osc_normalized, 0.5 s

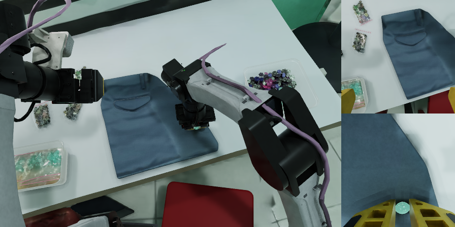R 314 27 28, -1 0 -100, 16 -99 0, 13. L 275 274 304, 47 2 -88, 2 -100 -1, 94. Camera 3 -3 725, 45 14 -88, 6 -99 -12

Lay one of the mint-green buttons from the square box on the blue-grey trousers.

[-0.023, 0.181, 0.300, 0.014, -0.050, 0.131, 0.82, 0.000, 0.000, 0.000, 0.000, 0.000, 0.000, -1.00]
